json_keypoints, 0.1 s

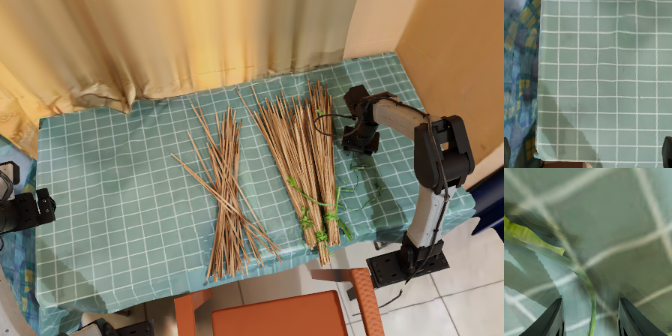R 350 -378 14, -2 0 -100, -49 -87 1, 35. L 278 453 291, 44 2 -90, 2 -100 -1, 98. Camera -99 68 1037, 42 -11 -90, -26 -97 0
{"right": {"points": [352.9, -377.8, 133.7, 363.9, -354.1, 13.4, 336.9, -402.3, 14.1]}, "left": {"points": [224.8, 451.5, 398.5, 279.3, 394.4, 290.5, 277.0, 512.6, 291.5]}}

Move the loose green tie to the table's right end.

{"right": {"points": [350.3, -377.4, 119.9, 361.8, -354.6, -0.5, 335.2, -401.9, 0.2]}}
